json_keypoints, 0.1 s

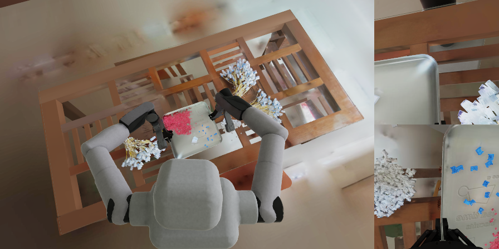R 483 -137 58, -6 16 -98, -35 92 17, 3. L 352 127 48, -29 -29 -91, -31 93 -20, 3. Camera 30 14 1274, 32 1 -95, 0 -100 -1
{"right": {"points": [490.2, -156.9, 175.7, 487.1, -147.9, 55.5, 479.0, -126.8, 59.5]}, "left": {"points": [386.8, 162.6, 157.2, 348.0, 137.9, 45.8, 355.0, 116.8, 50.3]}}

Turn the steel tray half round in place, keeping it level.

{"right": {"points": [490.5, -158.5, 178.1, 490.1, -155.4, 56.8, 477.4, -122.2, 63.1]}, "left": {"points": [387.1, 163.4, 157.1, 348.7, 137.9, 45.8, 354.8, 119.3, 49.8]}}
